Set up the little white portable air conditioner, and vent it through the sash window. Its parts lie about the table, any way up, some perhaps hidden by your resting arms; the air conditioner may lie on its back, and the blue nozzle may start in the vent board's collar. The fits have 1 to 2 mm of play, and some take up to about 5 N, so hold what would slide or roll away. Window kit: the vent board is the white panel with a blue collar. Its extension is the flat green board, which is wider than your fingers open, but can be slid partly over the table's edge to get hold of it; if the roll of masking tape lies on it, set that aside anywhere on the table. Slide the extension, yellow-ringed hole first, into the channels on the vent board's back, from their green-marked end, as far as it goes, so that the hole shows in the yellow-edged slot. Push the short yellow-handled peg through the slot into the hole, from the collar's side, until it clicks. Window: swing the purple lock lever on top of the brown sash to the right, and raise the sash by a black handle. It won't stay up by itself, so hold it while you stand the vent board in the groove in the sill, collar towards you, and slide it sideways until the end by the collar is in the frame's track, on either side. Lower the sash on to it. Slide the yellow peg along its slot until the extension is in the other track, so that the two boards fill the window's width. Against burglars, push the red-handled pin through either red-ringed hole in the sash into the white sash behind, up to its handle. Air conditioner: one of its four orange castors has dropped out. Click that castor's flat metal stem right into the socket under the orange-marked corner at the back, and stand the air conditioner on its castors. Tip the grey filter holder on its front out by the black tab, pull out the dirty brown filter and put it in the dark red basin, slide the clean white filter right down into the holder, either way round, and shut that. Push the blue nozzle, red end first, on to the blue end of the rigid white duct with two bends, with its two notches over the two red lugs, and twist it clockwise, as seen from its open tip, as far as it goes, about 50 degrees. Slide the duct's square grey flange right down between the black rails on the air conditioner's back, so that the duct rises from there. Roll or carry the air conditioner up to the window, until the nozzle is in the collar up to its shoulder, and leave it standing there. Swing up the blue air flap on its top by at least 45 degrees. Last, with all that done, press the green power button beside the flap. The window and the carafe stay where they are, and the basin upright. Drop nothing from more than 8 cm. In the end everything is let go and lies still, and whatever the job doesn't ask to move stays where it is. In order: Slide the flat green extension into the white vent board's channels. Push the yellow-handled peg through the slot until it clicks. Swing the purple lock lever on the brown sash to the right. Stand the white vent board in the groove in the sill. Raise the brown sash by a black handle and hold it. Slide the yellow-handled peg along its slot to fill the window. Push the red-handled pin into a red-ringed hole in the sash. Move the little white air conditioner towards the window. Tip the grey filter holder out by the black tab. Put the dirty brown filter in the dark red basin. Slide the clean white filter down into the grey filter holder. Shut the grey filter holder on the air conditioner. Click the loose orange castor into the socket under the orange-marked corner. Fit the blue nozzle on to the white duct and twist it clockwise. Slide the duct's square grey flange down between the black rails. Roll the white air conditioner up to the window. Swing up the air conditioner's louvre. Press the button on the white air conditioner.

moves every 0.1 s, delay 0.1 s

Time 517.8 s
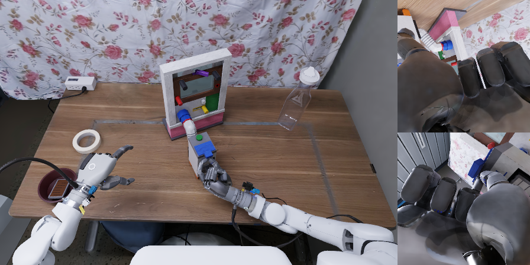C554 R511698366479471593589534531000e606664281 L443691354530581551492449586092e394655214

R498480503e509494494
R499479505
R498480508
R496480510
R495481512
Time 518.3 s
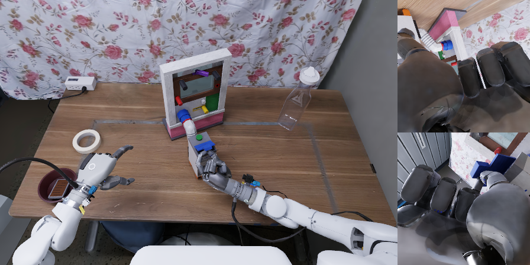C554 R509690368479471593589534531000e609660281 L443691354530581551492449586092e394655214

R495482512
R497488508
R499494503
hold
hold
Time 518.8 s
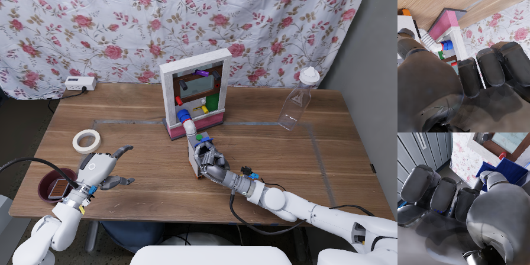C554 R508684372478471593589534531000e610658283 L443691354530581551492449586092e394655215

hold
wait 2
R503503492 L513497507498504503460
R505506483 L526495513495508506460
R505508481 L531491516496509507460
R505509480 L532490516496509507460
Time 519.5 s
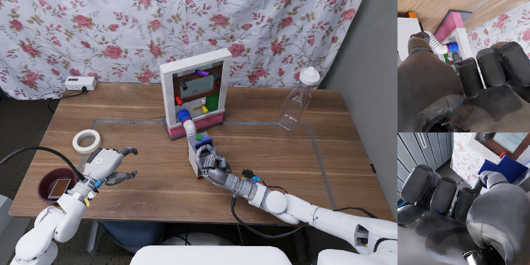C554 R509685368478470593589533531000e611658281 L449690357529585545500454589045e391655221

R506509479 L534491517495510507463
R506508480 L531490516496509506487
R504505489 L530490517496509507500
R501501496 L533492517495510507500
Re499504495 L531491517496509507500
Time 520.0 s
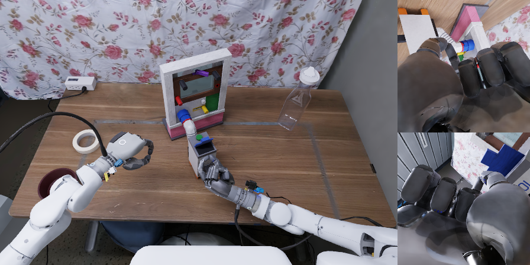C554 R511688361478471593589534531000e613658277 L464688364525592531518464592000e385654241

Re499505494 L529491518496509507500
L532492518495510507500
L529491518497509507500
L529490519497508507500
L532490520495509507500
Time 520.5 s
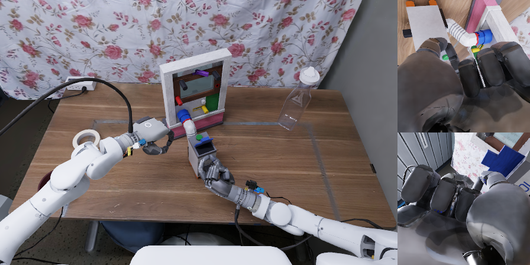C554 R511688361479470593589534531000e613659276 L478685370517597519536476590000e384652267

L531488519496509506500
L532487520496509506500
L531490518496509506500
L530490517496508505500
L518493512498505503500
